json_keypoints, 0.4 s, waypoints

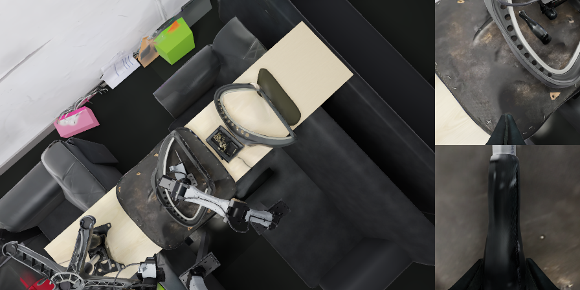R 412 -9 75, 12 -17 -98, -18 -97 15, 30. L 228 271 285, 56 -40 -72, -57 -82 1, 0. Camera 373 -160 1466, 6 -5 -100, -60 -80 0
{"right": {"points": [397.3, 11.9, 192.4, 416.4, 15.3, 71.4, 407.4, -33.0, 78.8]}, "left": {"points": [161.1, 319.9, 371.6, 222.6, 263.1, 285.0, 234.0, 279.5, 284.8]}}

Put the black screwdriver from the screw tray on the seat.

{"right": {"points": [395.9, 14.0, 190.8, 413.4, 2.0, 72.2, 409.9, -17.4, 75.4]}, "left": {"points": [161.0, 320.0, 371.5, 222.5, 263.1, 285.1, 234.0, 279.4, 284.8]}}
